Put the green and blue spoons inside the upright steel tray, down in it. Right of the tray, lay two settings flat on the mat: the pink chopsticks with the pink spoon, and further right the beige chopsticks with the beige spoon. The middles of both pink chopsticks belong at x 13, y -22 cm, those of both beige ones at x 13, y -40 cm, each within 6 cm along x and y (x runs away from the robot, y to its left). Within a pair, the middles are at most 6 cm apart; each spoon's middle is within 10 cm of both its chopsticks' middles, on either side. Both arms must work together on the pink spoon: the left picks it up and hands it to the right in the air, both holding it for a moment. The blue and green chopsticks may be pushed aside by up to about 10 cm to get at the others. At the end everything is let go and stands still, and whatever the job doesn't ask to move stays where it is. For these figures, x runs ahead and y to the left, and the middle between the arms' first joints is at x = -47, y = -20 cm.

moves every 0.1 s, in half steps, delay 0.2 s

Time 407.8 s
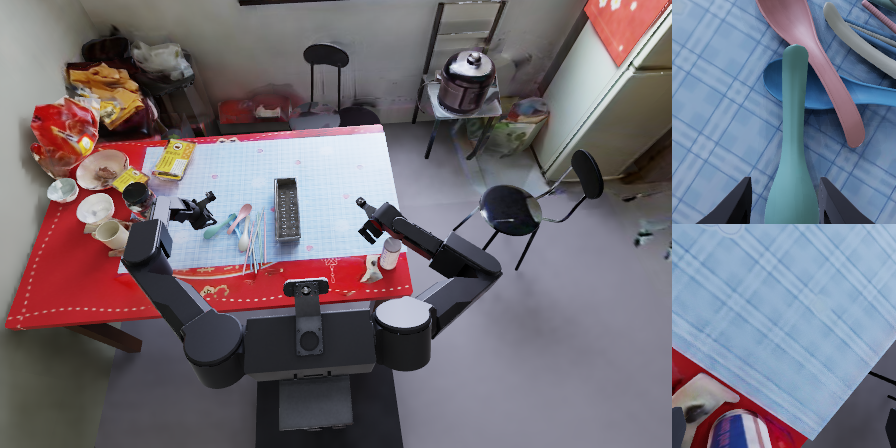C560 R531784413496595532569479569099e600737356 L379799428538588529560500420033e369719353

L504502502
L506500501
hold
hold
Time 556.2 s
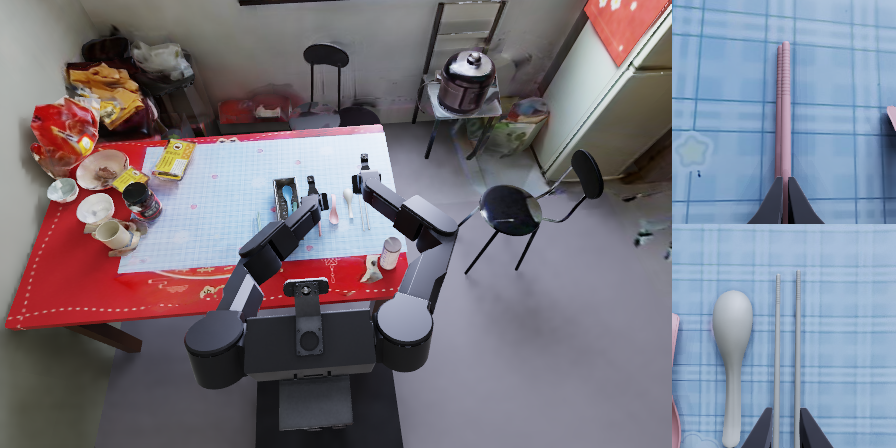C560 R521787457496590543600500510013e572728381 L476813457506583555598486511003e434748372

L515504493
L502502498
hold
hold
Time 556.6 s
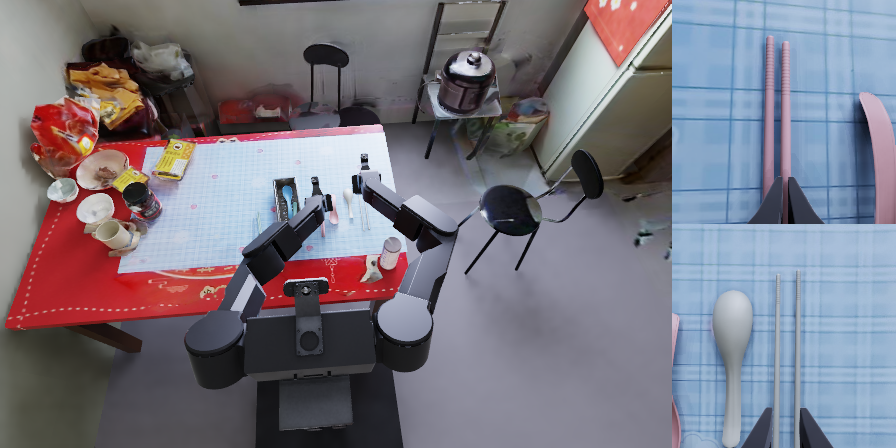C560 R521787457496590543600500510013e572728381 L480813456508584554598485509003e436748372

L500500500500500500514
L500500500500500500507
hold
hold
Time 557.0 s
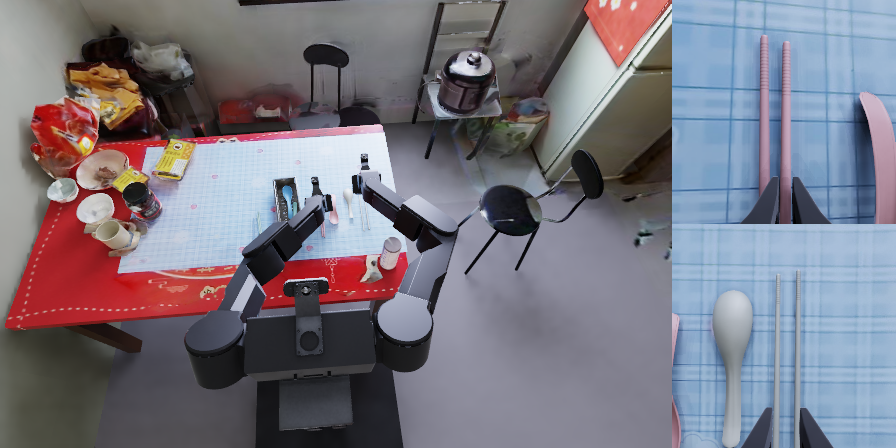C560 R521787457496590543600500510013e572728381 L480814456508584554598485509009e436748372

hold
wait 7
L498492502
L494486503
L491476505
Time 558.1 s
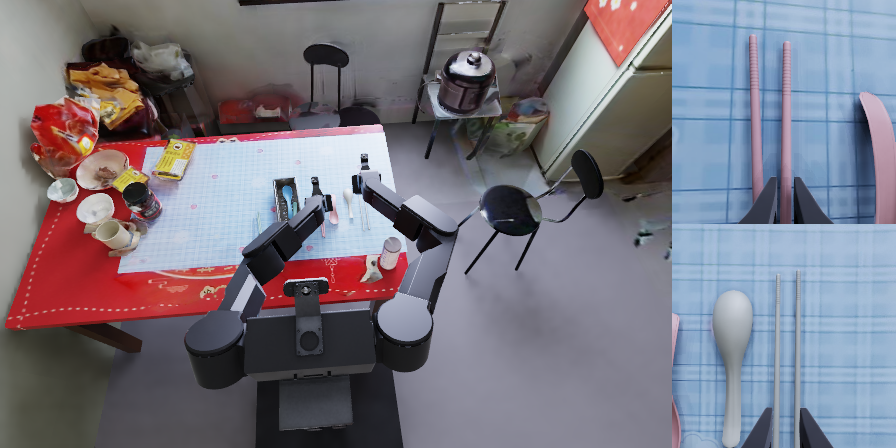C560 R521787457496590543600500510013e572728381 L480814456508584554598485509008e436748372

L485468507
L479452506
L467440509
L443428513506498503522
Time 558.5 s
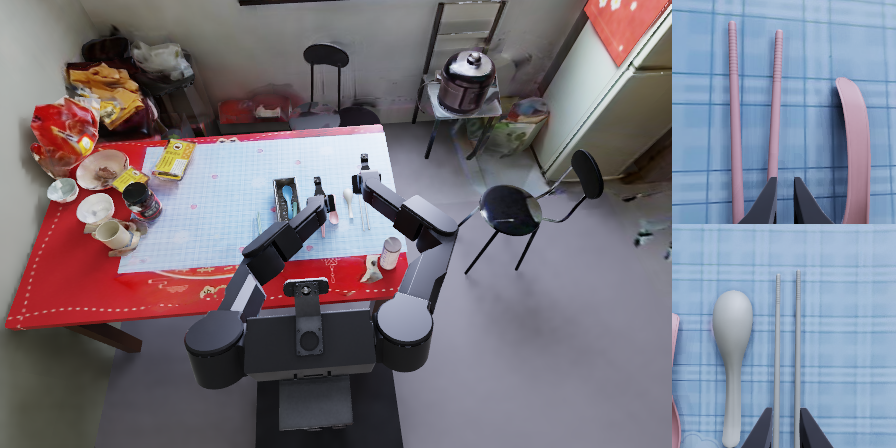C560 R521787457496590543600500510013e572728381 L484811454510585551598484508008e435748372

L426422513508496505522
L420424501508498505511
L417424488506500503500
L413420486506500503500
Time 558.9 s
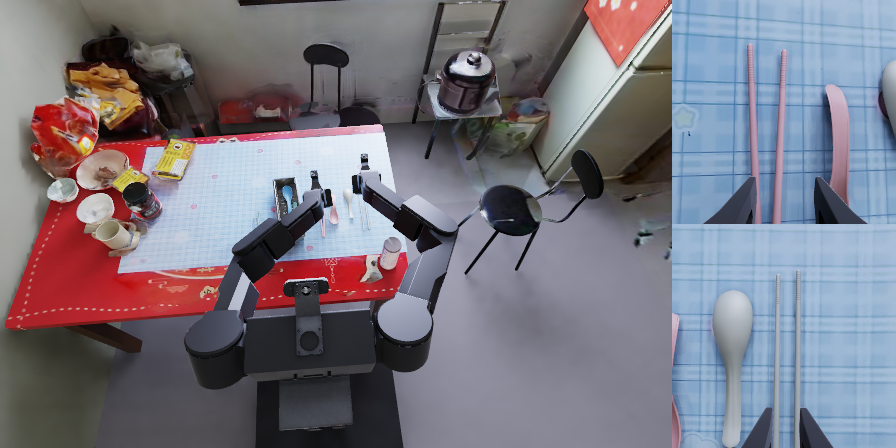C560 R521787457496590543600500510013e572728381 L480800452509586551598484509029e427746373

L411418486506498503500e400458495
L438442496508500503500
L461470504506500503500
L474494504
